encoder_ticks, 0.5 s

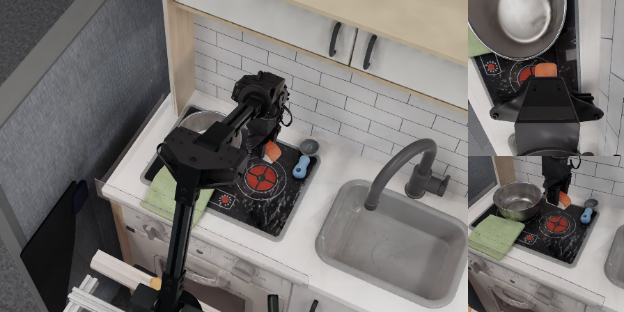R joints 3 23 5 2 64 -81, 361 26 130, 0 0 -100, 99 -13 0, 28. Camera -312 -254 1190, 49 25 -83, 47 -88 2
2080,2306,2110,2075,2774,1128,28

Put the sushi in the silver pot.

2169,2218,2152,2080,2803,1224,0
